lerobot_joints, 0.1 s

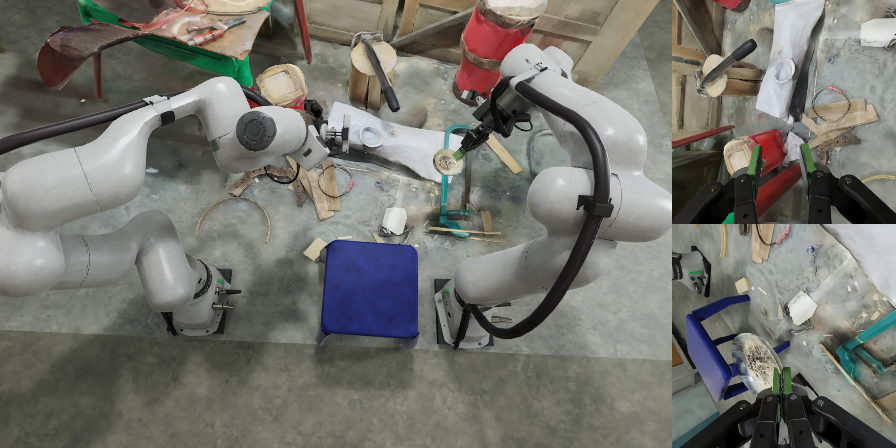R joints 14 -6 -22 -130 27 90 -50, 370 -349 283, -42 55 -72, 42 -59 -69, 5. L joints -63 -35 9 -144 34 140 21, 329 46 434, 55 -29 -78, -82 -2 -57, 42. Camera -232 3 1274, 35 0 -94, 4 -100 2
{"right_j1.pos": 13.7, "right_j2.pos": -6.2, "right_j3.pos": -21.7, "right_j4.pos": -129.6, "right_j5.pos": 26.9, "right_j6.pos": 90.2, "right_j7.pos": -49.7, "right_grip.pos": 6, "left_j1.pos": -63.2, "left_j2.pos": -35.3, "left_j3.pos": 8.6, "left_j4.pos": -144.1, "left_j5.pos": 33.8, "left_j6.pos": 140.1, "left_j7.pos": 21.4, "left_grip.pos": 47}

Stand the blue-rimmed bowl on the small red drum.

{"right_j1.pos": 15.9, "right_j2.pos": -7.1, "right_j3.pos": -19.2, "right_j4.pos": -129.8, "right_j5.pos": 30.6, "right_j6.pos": 93.0, "right_j7.pos": -45.7, "right_grip.pos": 0, "left_j1.pos": -60.5, "left_j2.pos": -27.4, "left_j3.pos": 3.4, "left_j4.pos": -140.3, "left_j5.pos": 37.6, "left_j6.pos": 141.3, "left_j7.pos": 16.9, "left_grip.pos": 39}
